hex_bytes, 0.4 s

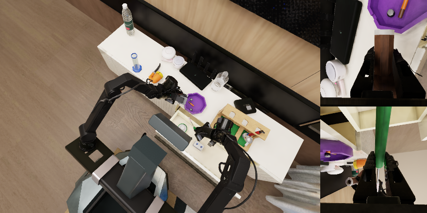R 208 923 180, -51 76 40, -72 -13 -68, 10. L 121 886 384, 66 71 26, -33 58 -75, 24. Camera 1140, 0 94 33, 100 0 0

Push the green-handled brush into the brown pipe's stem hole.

800800800800800800FFF60F6E092C6147961E8FFF
